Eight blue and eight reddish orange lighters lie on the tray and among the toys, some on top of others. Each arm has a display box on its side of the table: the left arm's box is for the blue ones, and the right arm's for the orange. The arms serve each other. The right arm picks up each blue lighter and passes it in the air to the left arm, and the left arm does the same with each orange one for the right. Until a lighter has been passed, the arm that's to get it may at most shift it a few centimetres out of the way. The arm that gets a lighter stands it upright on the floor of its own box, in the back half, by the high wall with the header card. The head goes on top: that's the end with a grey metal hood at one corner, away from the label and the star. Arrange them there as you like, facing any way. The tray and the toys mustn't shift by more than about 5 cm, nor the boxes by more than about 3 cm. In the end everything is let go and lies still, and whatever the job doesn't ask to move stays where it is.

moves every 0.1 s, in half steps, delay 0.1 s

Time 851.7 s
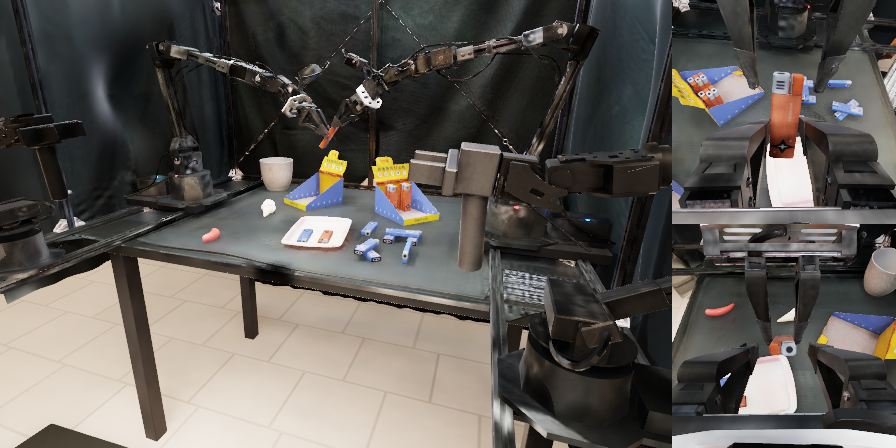C518 R502520513423557528465499406045 L499527514577558473530505595024

L506492498
L504496498
hold
hold
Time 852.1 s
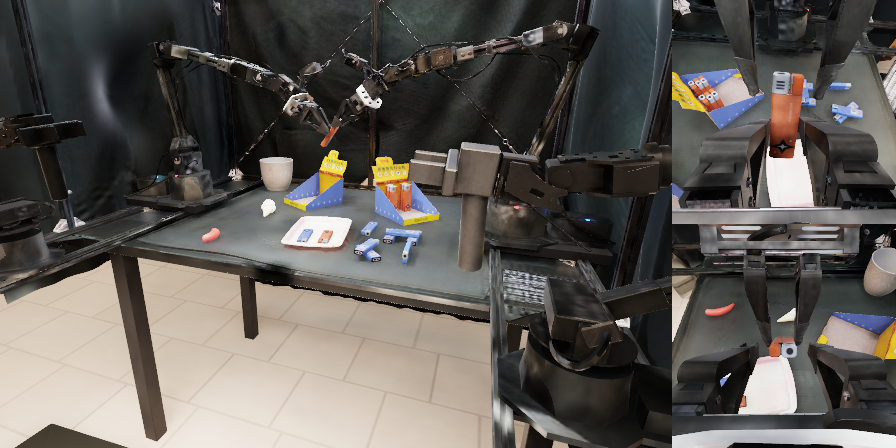C518 R502520513423557528465499406045 L500526514577557473530505595024

hold
R500500500500500500460
R500500500500500500460
R502500499500500500468
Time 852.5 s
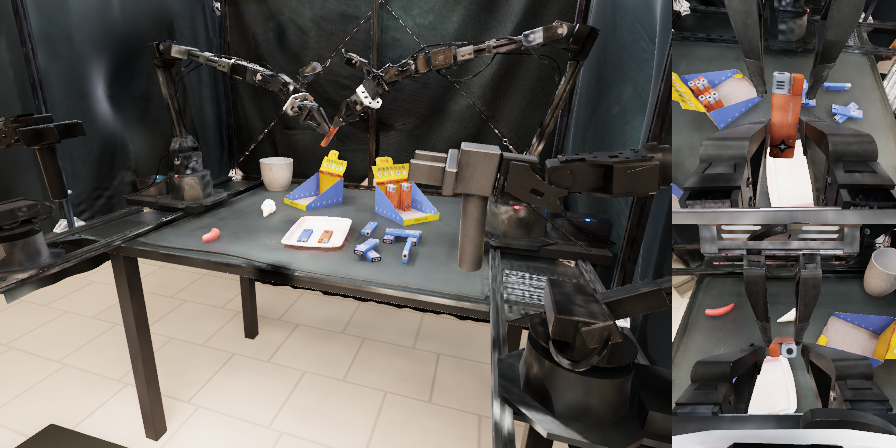C518 R502520513423557528465499406025 L500526514577557473530505595024

R500500500500500500476
R500500500500500500476
R501500502500500500476
L500500500500500500524
L500500500500500500524
L499500498500500500519
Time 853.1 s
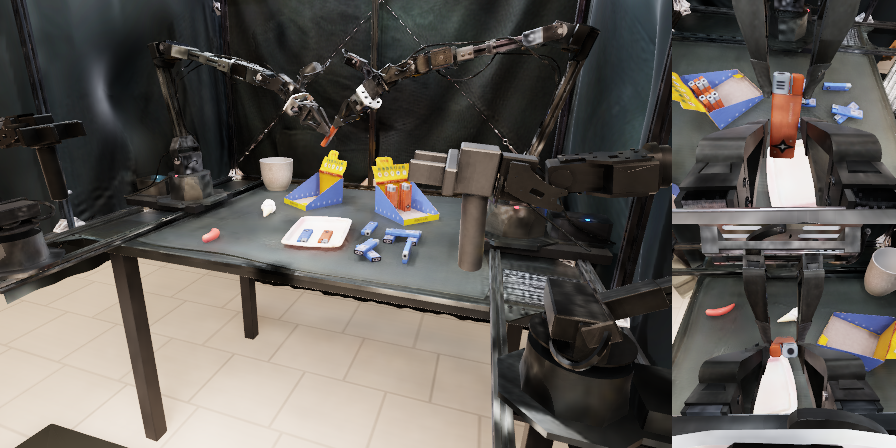C518 R502520513423557527465498406025 L500526514577557473530505595043

hold
hold
hold
hold
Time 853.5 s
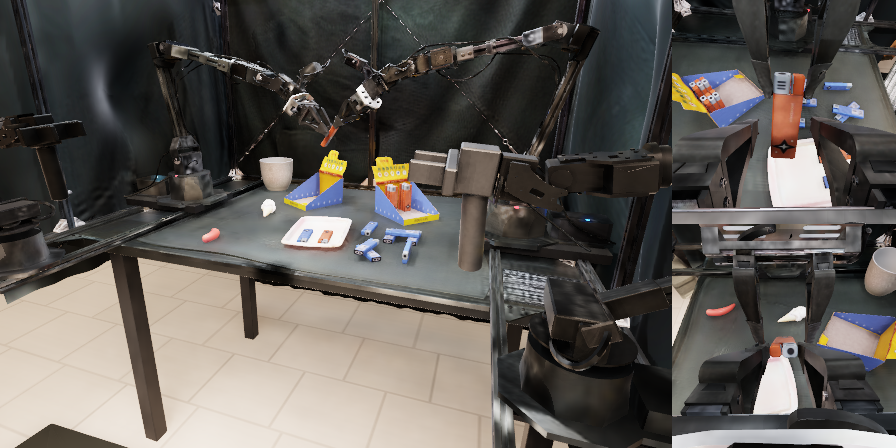C518 R502520513423557527465498406025 L500526514577557473530505595045

R514492496 L477486503501502502500
R527484493 L458472509502504504500
R545486494496506495490 L468484496513512510500
R560502498492510491490 L489512481524520516500
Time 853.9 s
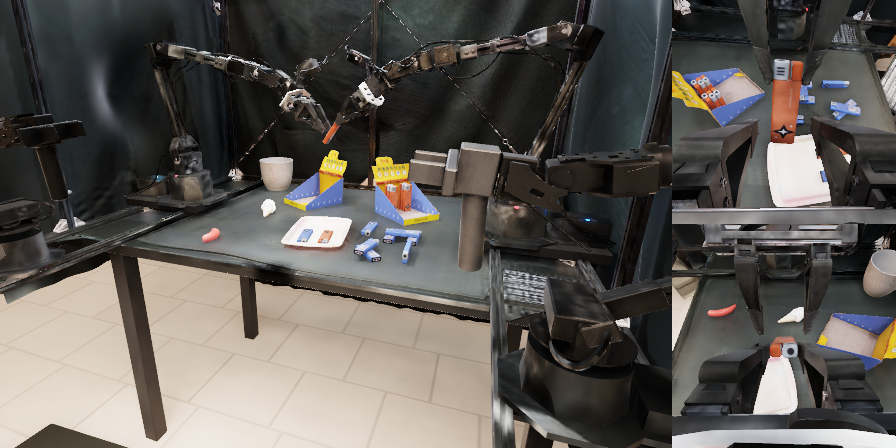C518 R504518512423557528465498406025 L497523515576559472531504595045

R559530509487516486490 L508534464529526518500
R553550523486520482490 L514548457530528520500
R549560527485522480490 L515550454530528520496
R547560528485522480490 L515550454530528520500
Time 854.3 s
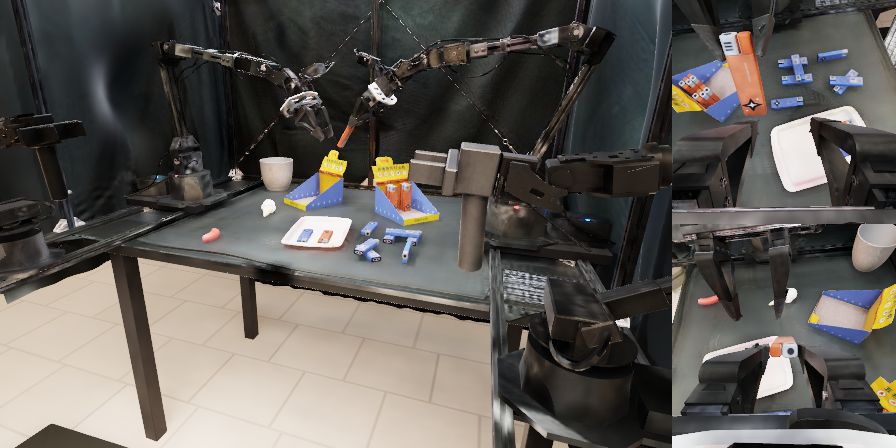C518 R513521514430564530457495410024 L498529510565571473545492589045

R549562527485522480490 L511552456530530520500
R548560525485522480490 L510554457528532520500
R552560523483524481490 L505552456527532521500
R551560522483524481490 L503554457527532521500
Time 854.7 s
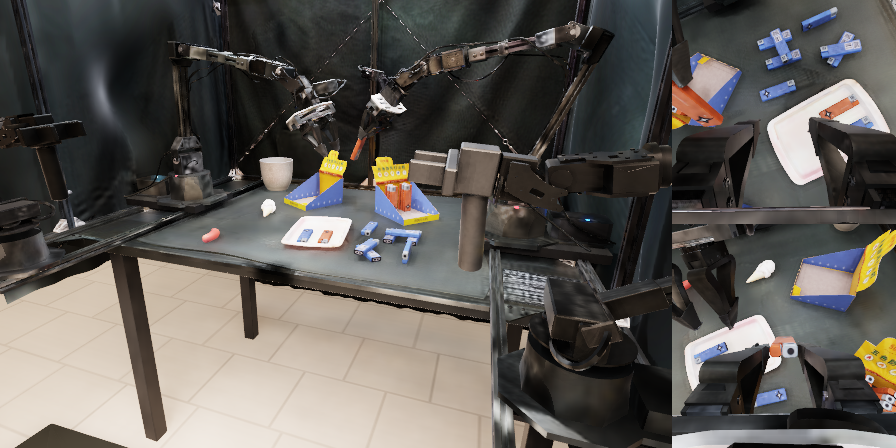C518 R522530519442575533443492418024 L501539502549584477564483575043

R554556520485524480490 L499554457526532519500
R555556517485524480490 L497552458524534520500
R557554515485524480490 L493552459522534521500
R557552517486526482490 L492552462522534521500
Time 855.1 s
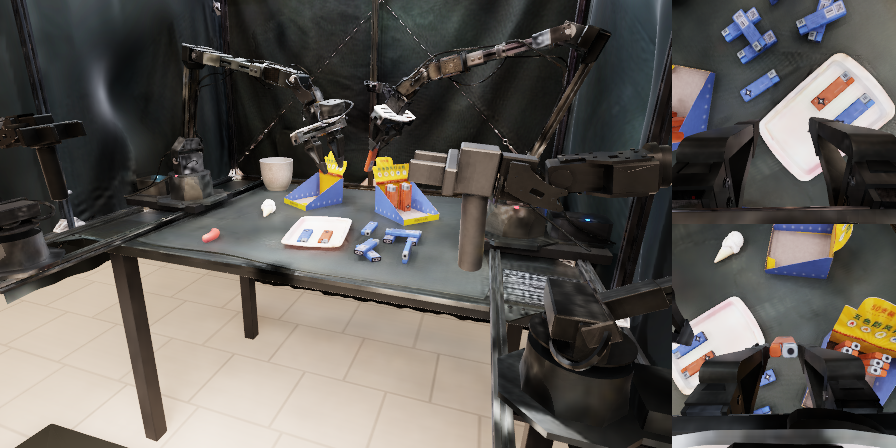C518 R530538522455583533431491428024 L501549495534592483580481557043

R558550514488526481490 L488552462522534521500
R560548513488526481490 L486550463520534522500
R561548511488524481490 L483550461518536523500
R563546510488526481490 L481552462518536523500
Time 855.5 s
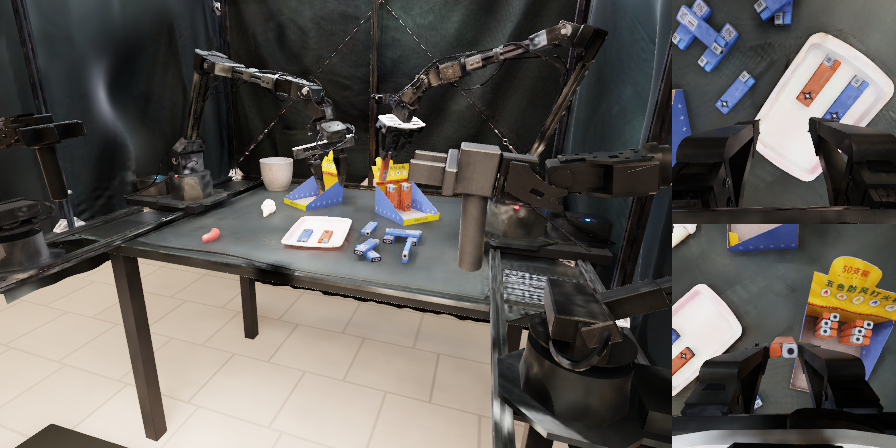C518 R538544525466588533421493439024 L500558490520597489591486539043

R557554515488526481490 L479552466518536521500
R552560519488526481490 L475550467516536521500
R536546513492516486490 L482528477510524513500
R522544515495510489490 L484524483507522510500
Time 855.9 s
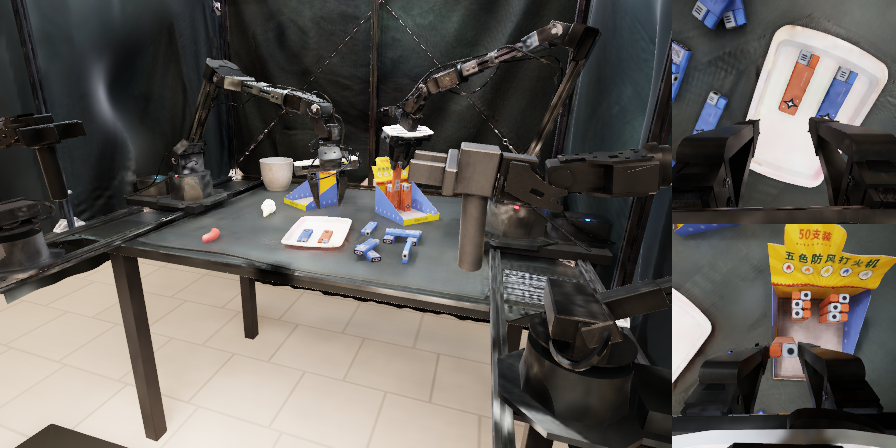C518 R546552528479592532412496452024 L498569485506600497598495518043

R511546515497506493490 L488522488503522507500
R508548518498506494490 L489522490503522507500
R510540518498506494490 L489518490503518507500
R510528509498504496490 L489508490502512504500
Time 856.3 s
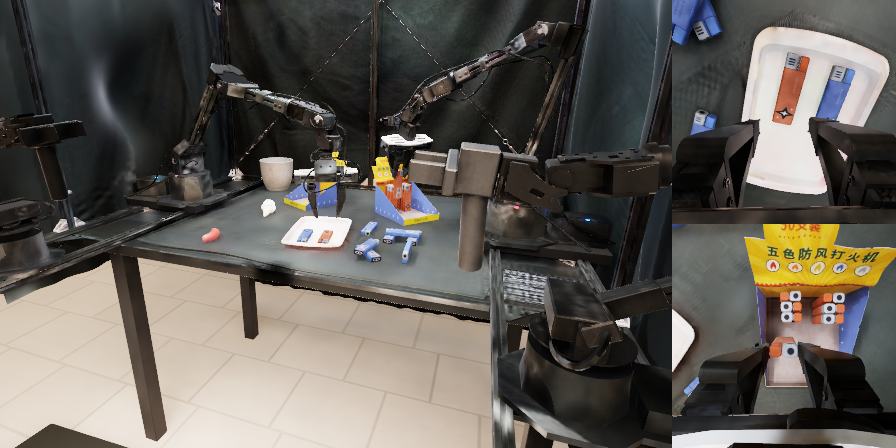C518 R547558531483593531411498455024 L497574484501600499600499505043

R507522506 L492504492501512502500
R506524504 L493504494500512500500
R507524506 L493506494500512500500
R506524504 L493506494498512501500
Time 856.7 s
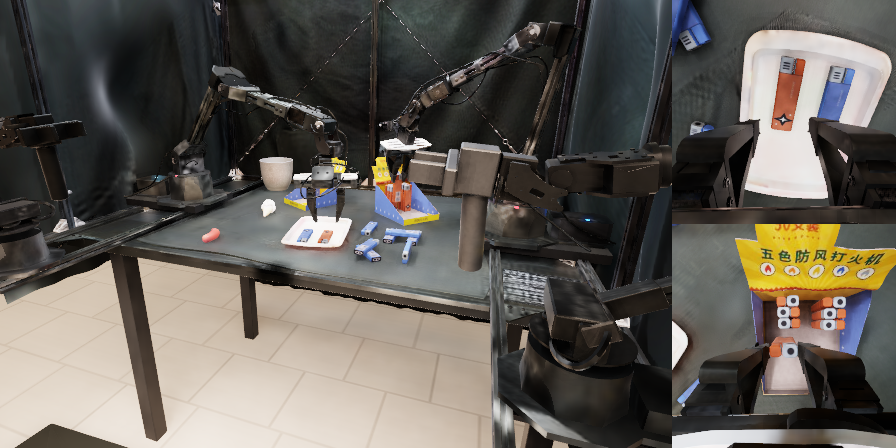C518 R547561533483593531410499456024 L497577483500600500600500499043

R507524506 L489510496499512503500
R506524504 L488512498502512504500
R508520503 L487510499502508504500
R508514499 L487504499501506502500
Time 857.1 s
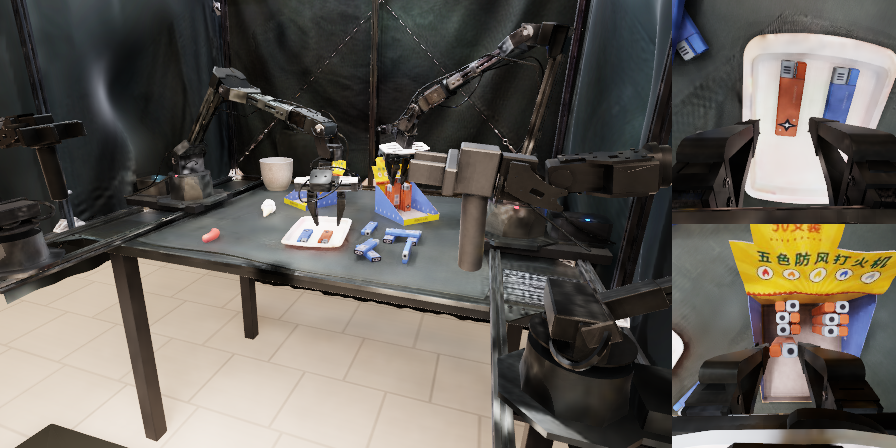C518 R546563534483593531410499456024 L497579483500600500600500493043

R508510499 L488500498
R509508496 L487498499
R509508496 L487496499
R510506498 L485496500
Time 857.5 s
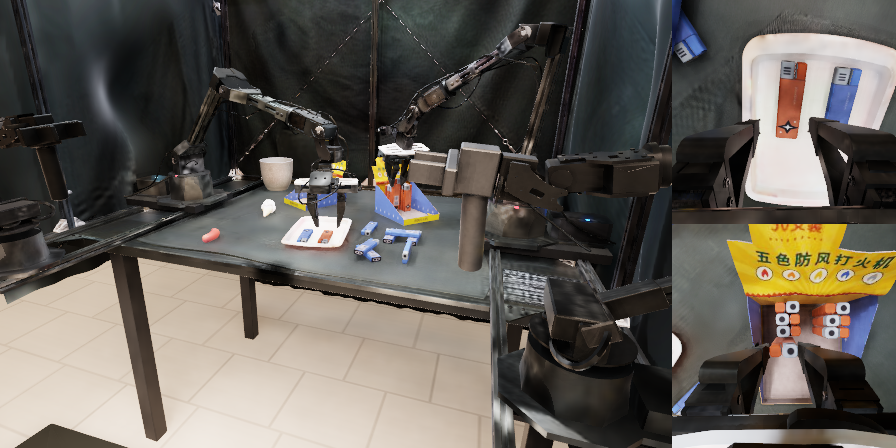C518 R546564535483594531410499456024 L497580483500600500600500492043

R510506498 L489494500
R507506497 L496492500
R506504498 L499488498
L501488497
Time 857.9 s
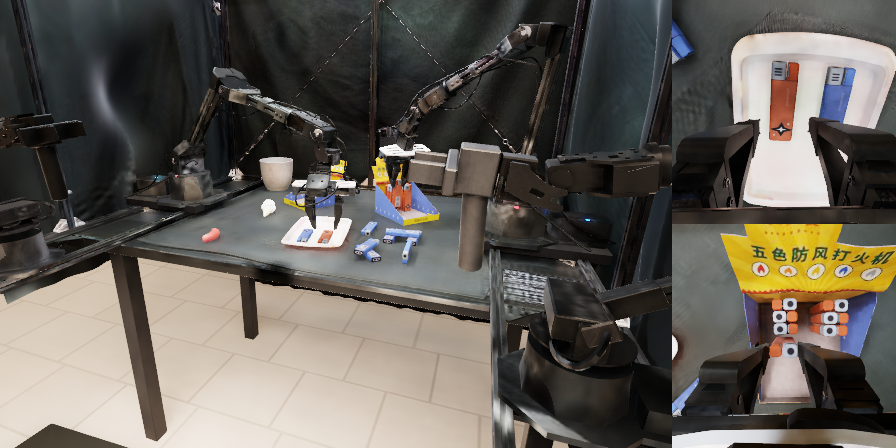C518 R547565534484594531410499456024 L495581483499600501600501491043

L502488499
L502492499
hold
hold
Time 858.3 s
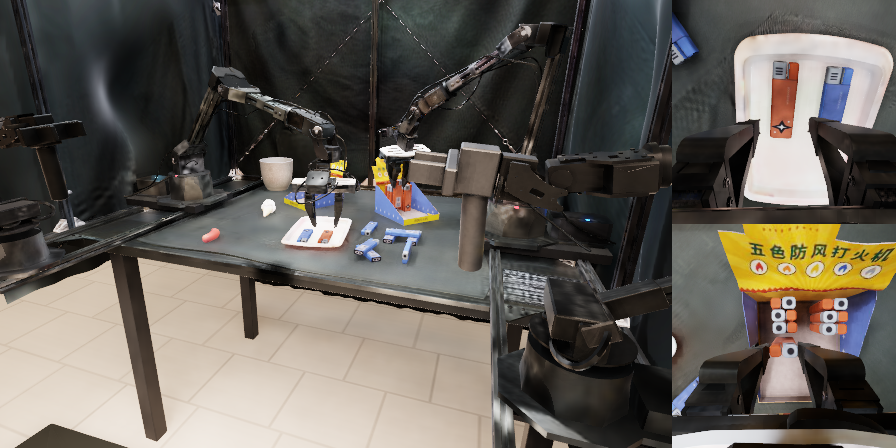C518 R547565534485594531410499456024 L496579483499600500600501491043

hold
R498512501 L500510500
R497520503 L500518500
R496524506 L501522497
R498518505 L499520498501498502500
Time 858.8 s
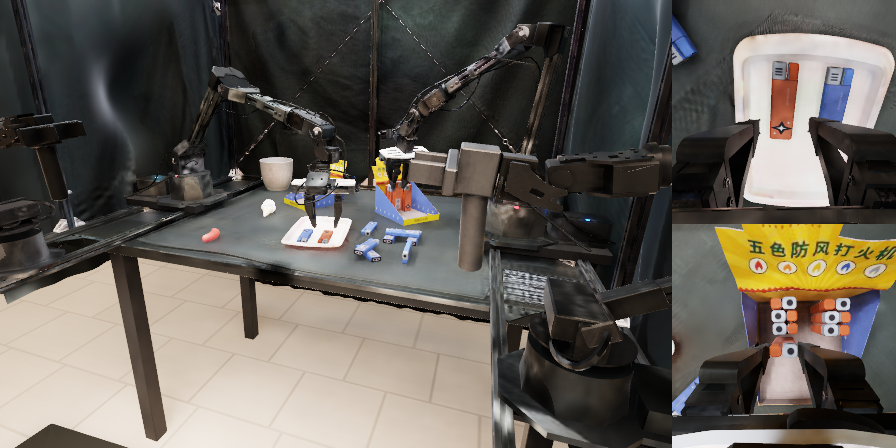C518 R547567535484594531410499456024 L496580483500600500600500491043

R498512505 L498526501
R498510505 L498532501
R498510505 L498536501
R498508505 L497540503
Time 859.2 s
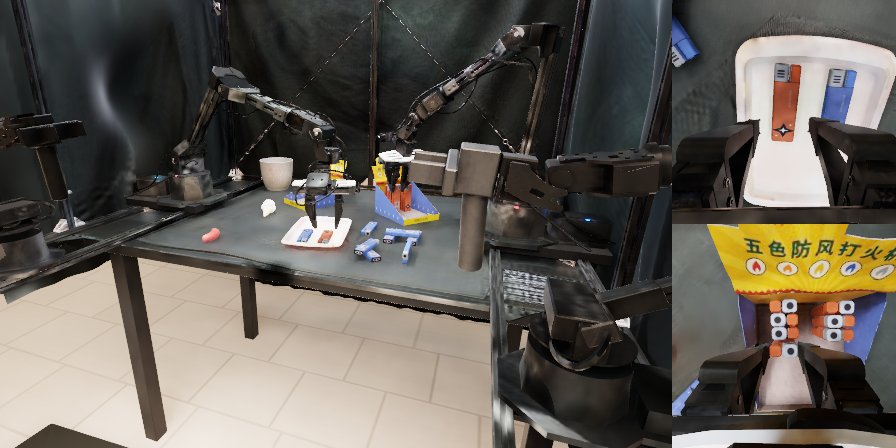C518 R547569535484594531410499456024 L496580482500600499600500491043

R497506503 L497538503
R497504503 L495534504
R497502503 L495530504
L495526504
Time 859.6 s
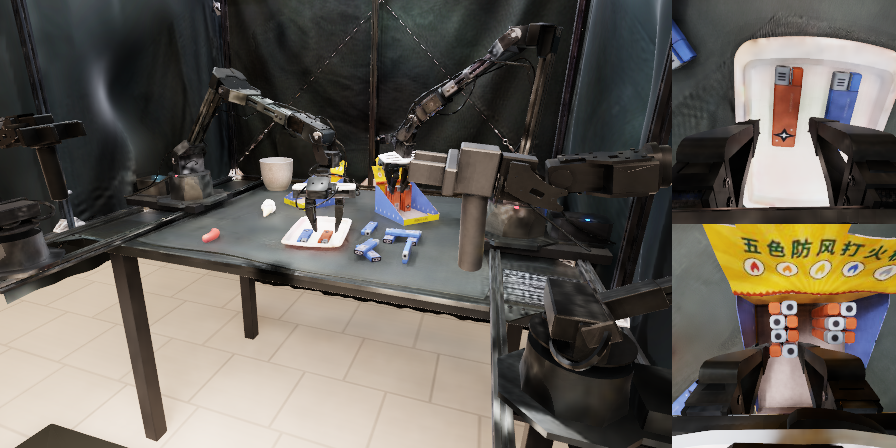C518 R547570536485594531410499456024 L496582482501600499600499491043

L495526504
L495526504
L497524503
L497518503
L498510501
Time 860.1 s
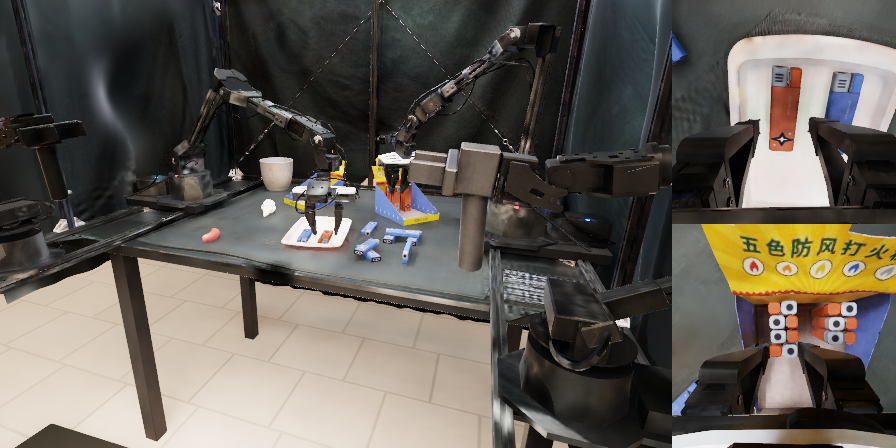C518 R547570536485594530410500456024 L496585482499600500600501491043

L500504500
hold
hold
hold
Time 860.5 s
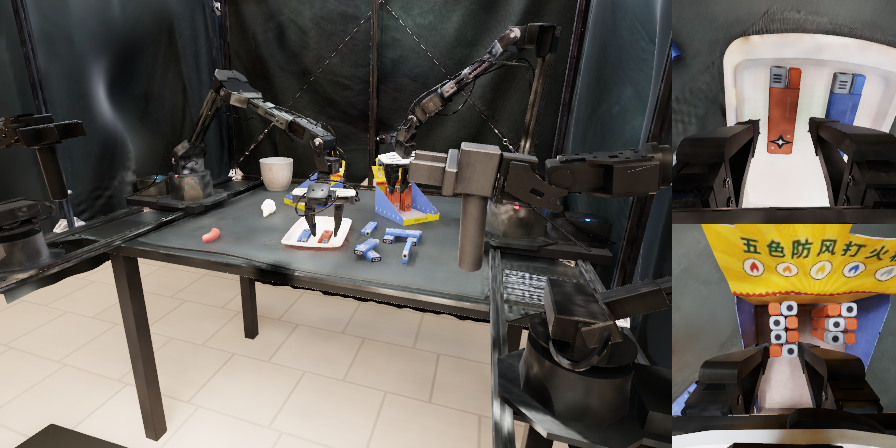C518 R546570536485594531410500456024 L495586483499600500600501491043

hold
R499500498498500501514 L502500499499500498460
R500500500500500500512 L502500499499500498460
R500500500500500500509 L500500500500500500472
L499500503500500500477
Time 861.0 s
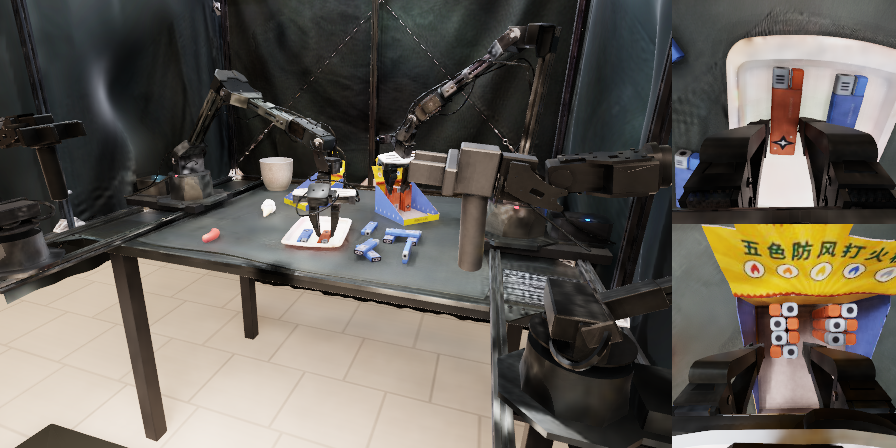C518 R546570536485594531410499457035 L496586482499600500600501492024

L499500503500500500477
L499498503500500500477
R503488497 L501476502
R503476497 L501452502
R503462492 L505424507498494494490
R506452489 L517396508492488486490
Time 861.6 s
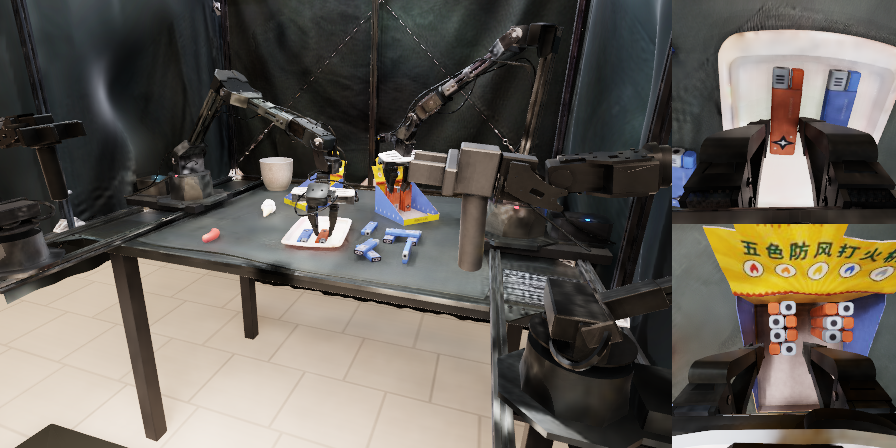C518 R547568536485594530410500457035 L494584483497600502600503492024

R508446479500500500511 L522398516486476478490
R510442472502500499511 L522418530483470477490
R505438461503494503507 L522434541483466475490
R500436454502490506500 L522438545481464476490
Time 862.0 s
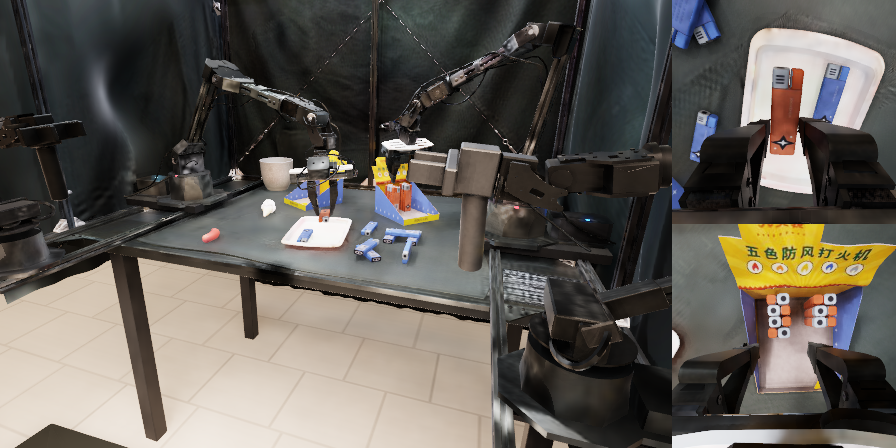C518 R549558532485594531410500457045 L496570486509599495599491508024

R478446464504484509500 L517438545480464474490
R458458474507478512500 L513440545480464474490
R443464483510474513500 L508442544478466475490
R435466487511472515500 L505444546479466476490
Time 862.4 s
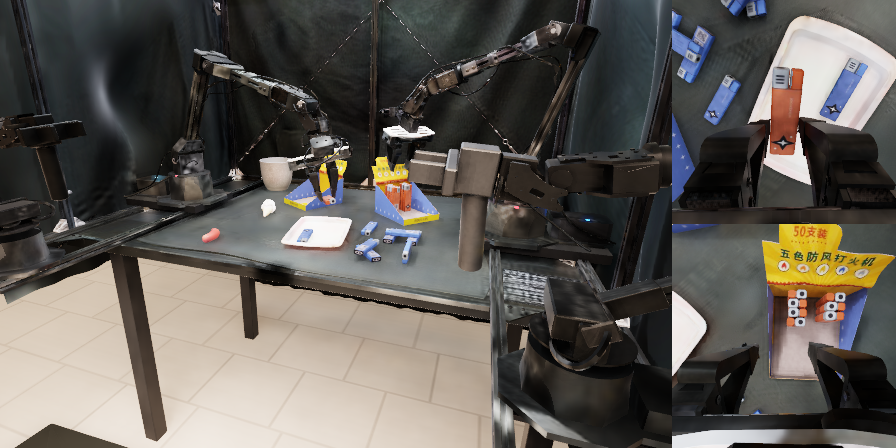C518 R545551528478592532414497449045 L497563492523597488594481528024

R435466487512472517500 L504444549477466477490
R435466487512472517500 L502448549477466477490
R435464485512474517500 L497450549476468475490
R434462483512474517500 L494452551474468476490
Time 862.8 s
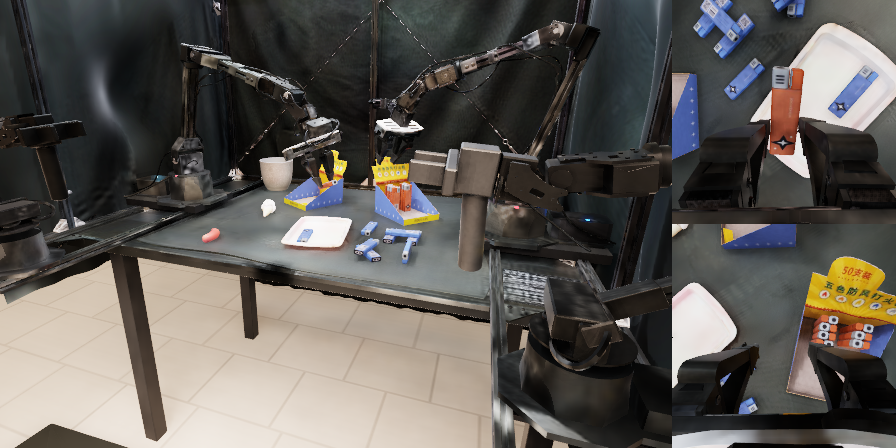C518 R534545526463586534425493434045 L496555500540590482581475552024

R435462480512474517500 L489454550474468476490
R437462480512474517500 L487460551473468479490
R438460477514474518500 L484460548473470479490
R437460475514474518500 L482464549473470479490
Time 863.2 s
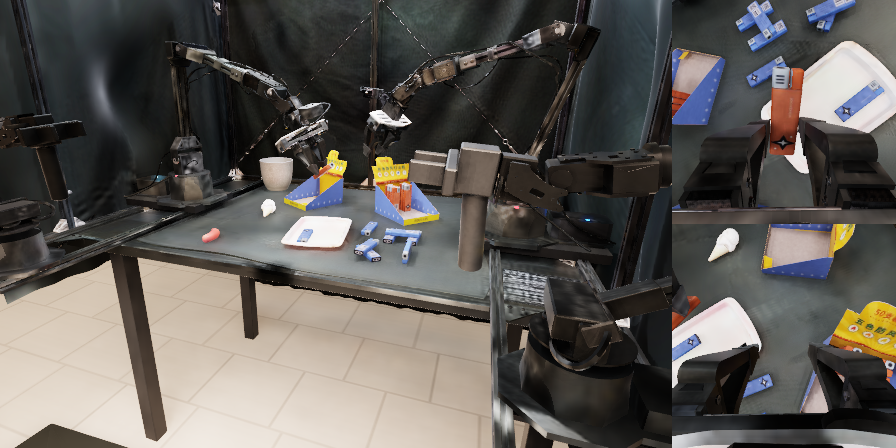C518 R525539524451581534435492425045 L493549506553582477568475569024

R438456472514474518500 L478466549471472478490
R441454473514476518500 L475468548471474478490
R442454471514476518500 L475472548470474480490
R441452469514476518500 L473474544470474480490
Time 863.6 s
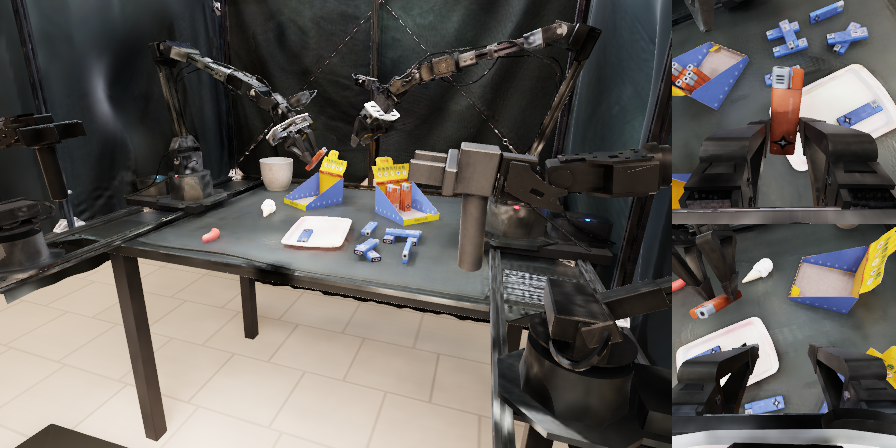C518 R514531520437571532449494414045 L487542514568569473551483584024

R460466478507484512500 L485486531479482487490
R461468475507486512500 L505478517480484494490
R458462474511484515500 L517472510474480496490
R460464474510484513500 L527470508478480499490
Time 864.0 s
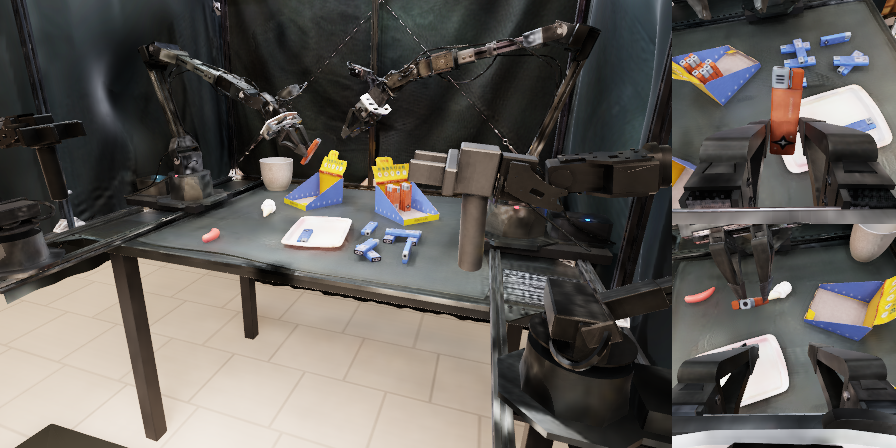C518 R509526517430565530457495410045 L485539517574561472541492591024

R473474479508488509500 L529472503486486497490
R481482486505494507500 L530476500491492500490
R484486489502494506500 L530484498494494501490
R486488489502494506500 L528488499494494502490
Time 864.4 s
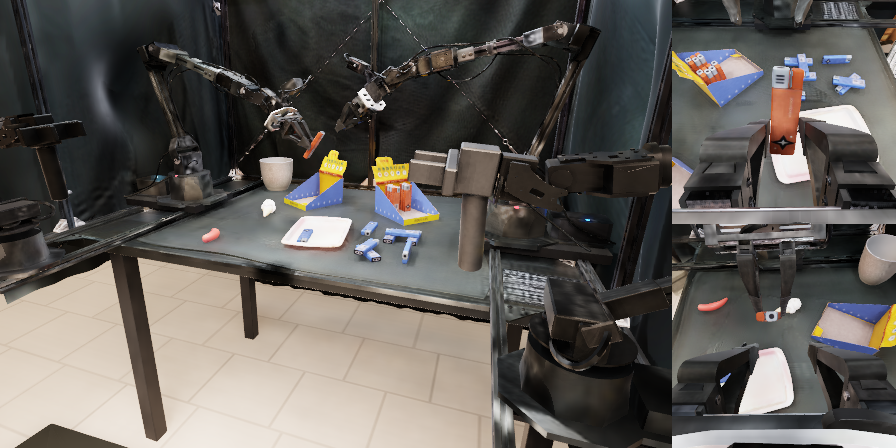C518 R505522514425560529462498407045 L487534517576559472534501594024

R486490489502496504500 L529486501496494500490
R486488489502496504500 L529488501496494500490
R489490490502496504500 L525490502496494500490
R492494491 L520492502
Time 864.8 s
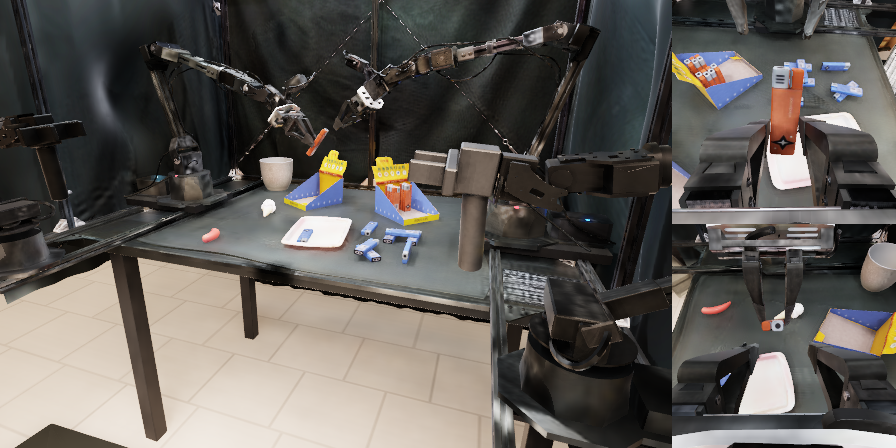C518 R503521514424558529464498407045 L490533516576558472532505595024

R492494492 L517496504
R494496492 L517496504
R494496492 L515498504
R495498493 L515498504
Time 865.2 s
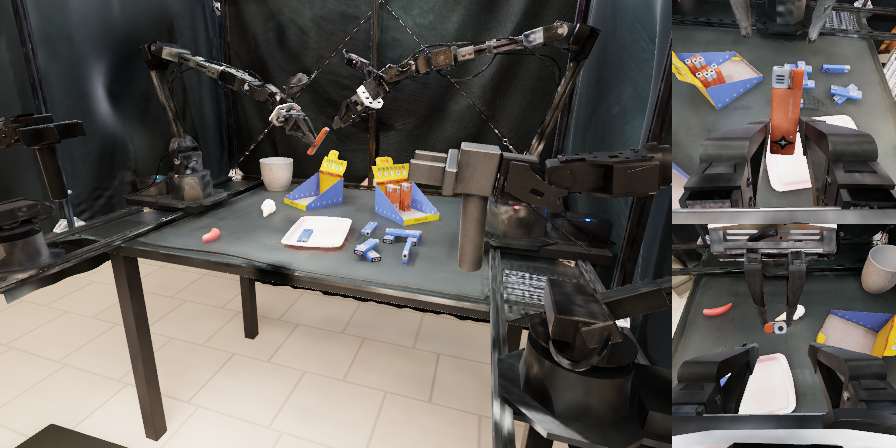C518 R503520513423558528464498407045 L490532516576558472531506595024

R497498497 L512498503
L508498503
L504500500
hold
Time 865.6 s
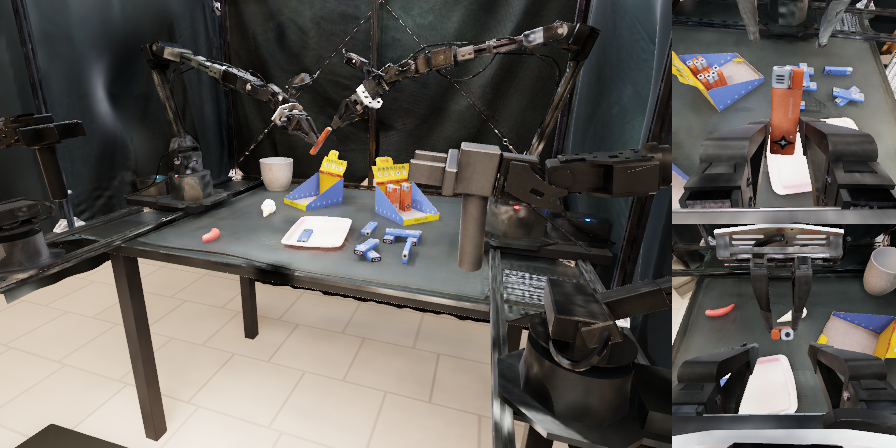C518 R502520513423557528465498406045 L492532517577558473530506595024

hold
hold
hold
L528478490
L557454480498500496490
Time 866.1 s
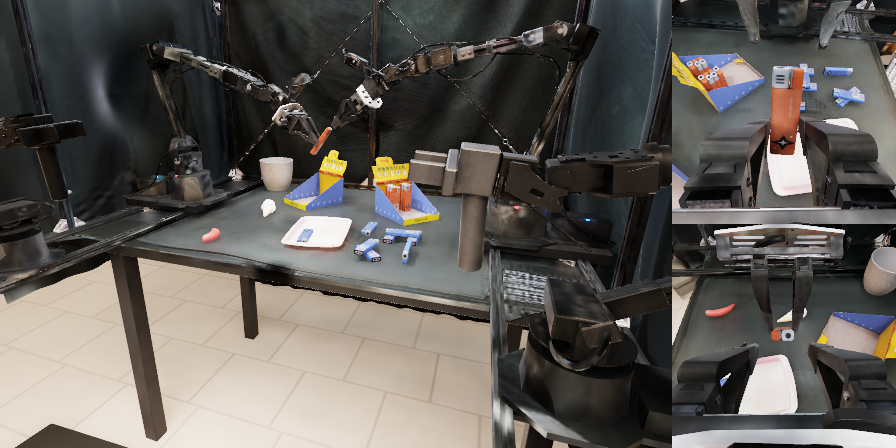C518 R502520513423557528465498406045 L493531516577558473530505595024

L544464485
L519482494
hold
hold
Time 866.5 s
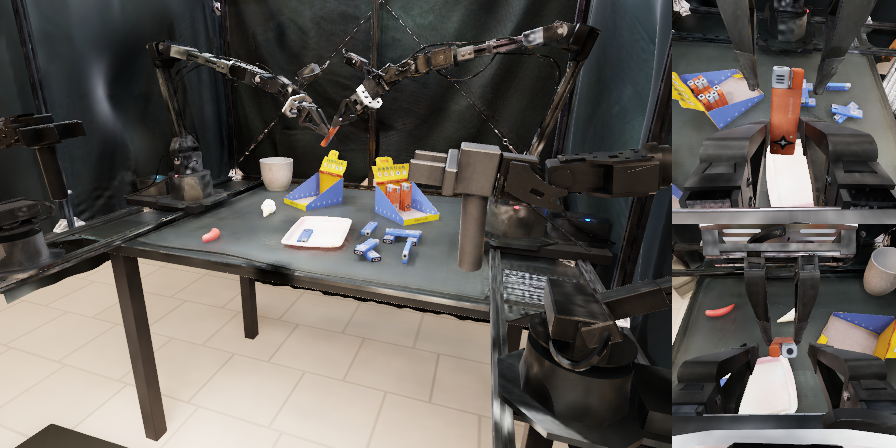C518 R502520513423557528465498406045 L499526514578556472530505595024

hold
hold
R500500500500500500460
R499502498500500500460
R500500500500500500468
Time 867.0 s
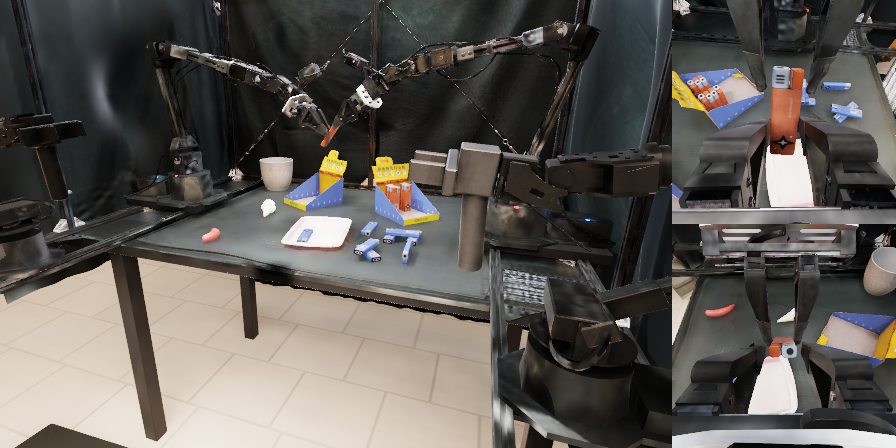C518 R502520513423557528465498406025 L499526514578557472530506595024

R502500499500500500476
R500500500500500500476
R500502500500500500476
L500500500500500500523
L500500500500500500523
L500500500500500500519
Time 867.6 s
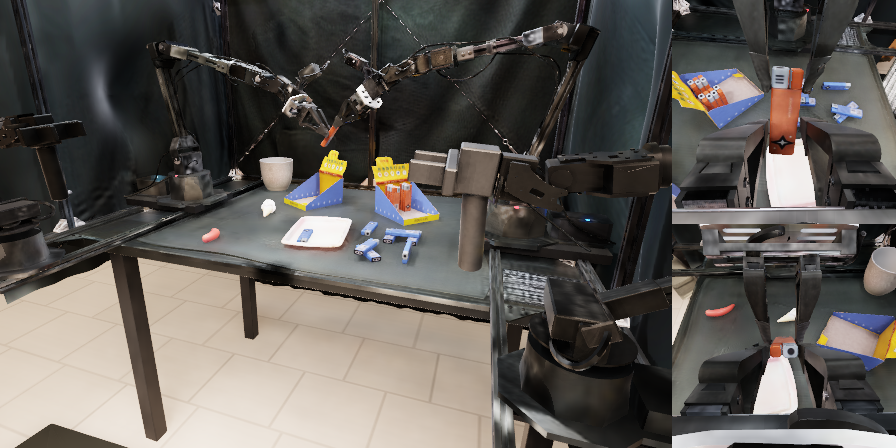C518 R502520513423557528465498406025 L499526514578557472530506595034

hold
hold
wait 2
R524490494 L492494501
R546478491498502496490 L485488505
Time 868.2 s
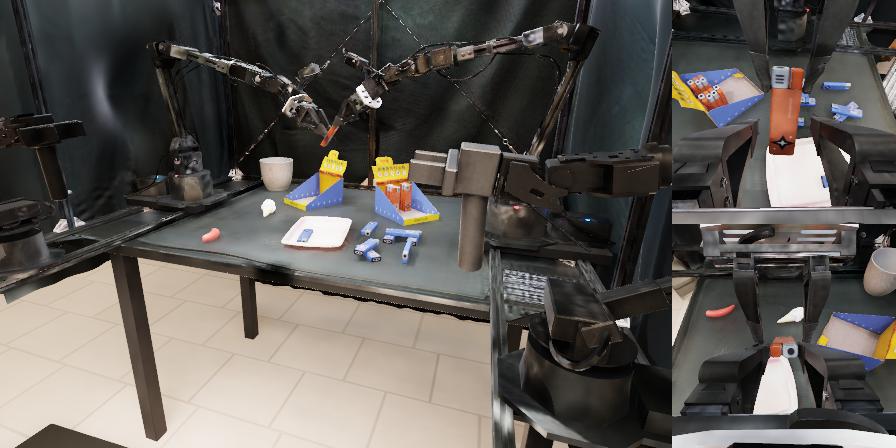C518 R503519512423557528465498406025 L499526514577557472530505595045

R564498507496510491490 L477482508
R569524529492518486490 L473478507
R566538541488522483490 L471486508
R564546546488524483490 L466492508
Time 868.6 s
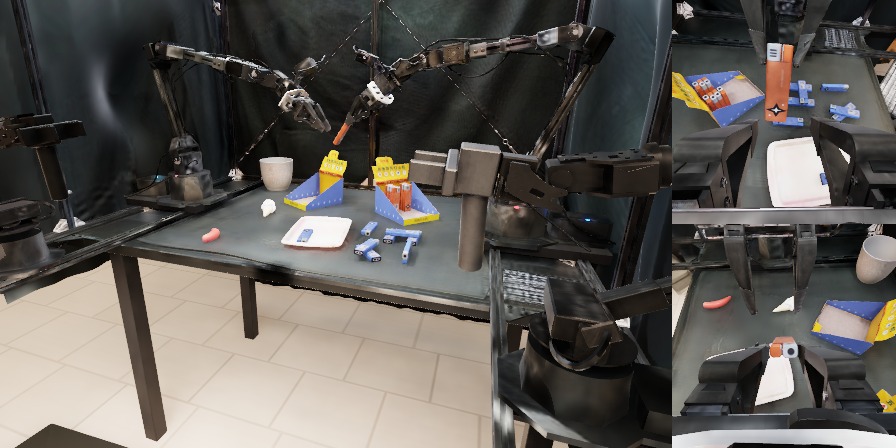C518 R513520514428563530459497409025 L496522516578556472530505595045

R563552545488524481490 L465492509
R562554543488524481490 L465494509
R564556542486526482490 L461494510
R568554540486528482490 L457494512
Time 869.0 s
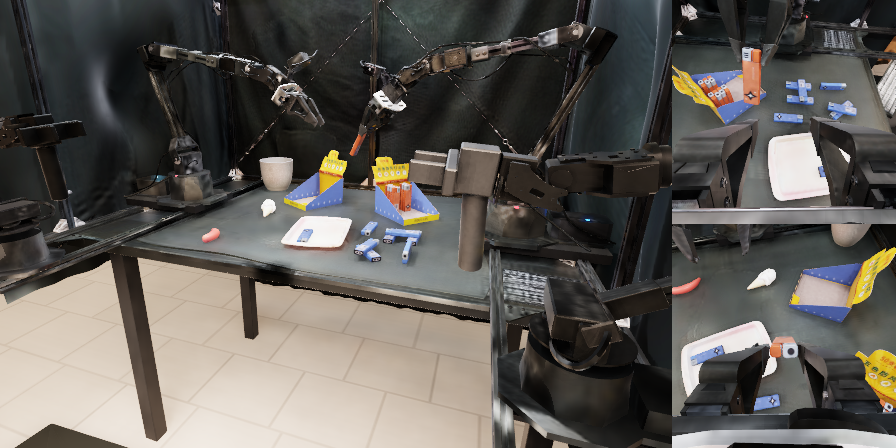C518 R521527520438570534448495415025 L492519517578556472530506595045

R566552537486526482490 L456496510
R569552533486526482490 L455498511
R573552532486526482490 L455498513
R568550527487526484490 L456500510
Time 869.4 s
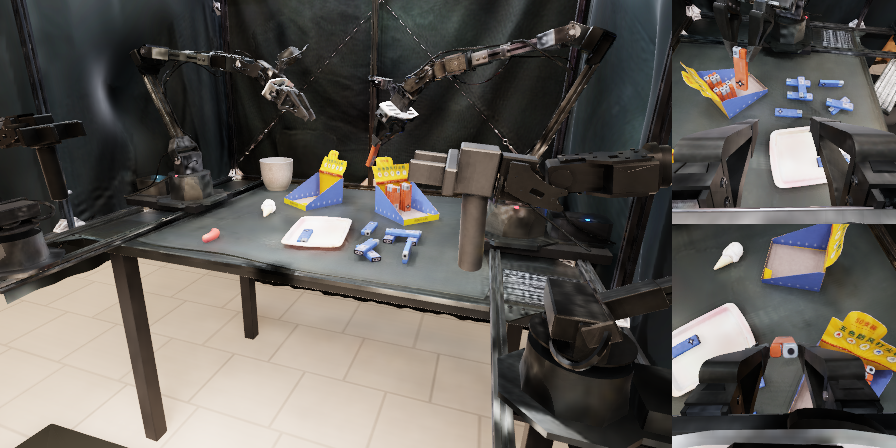C518 R531535526450578536436494424025 L485516520579555473529506595045

R573550523486526482490 L455502511502502506500
R577550521486528482490 L453502512502502506500
R572546519487526484490 L456506510
R574546516486526482490 L456506510
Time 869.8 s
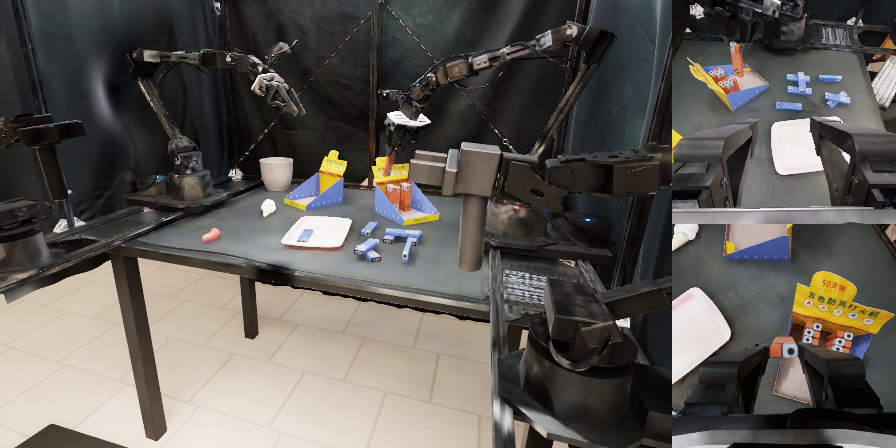C518 R544543530464586536423495436025 L478512523578556473529505595045

R578548514484528483490 L455508511
R572544510485526485490 L458510509502502506500
R560554518486524487490 L460512509502502506500
R548562521487520486490 L464516507502502506500
